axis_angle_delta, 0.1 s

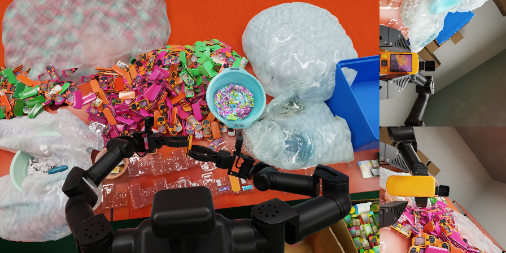R 360 -53 238, 39 92 -3, 59 -27 -76, 58. L 395 -40 262, -21 -96 17, -59 27 76, 44. Camera 28 -31 1261, 40 -2 -92, -10 -99 -2

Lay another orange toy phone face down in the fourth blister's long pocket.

right position: 0.2 0.6 0.1; rotation: 0.06 -0.01 1.00 0.5; gripper: 5.4
left position: 0.0 0.0 0.0; rotation: -0.24 -0.12 -0.96 0.1; gripper: 0.0
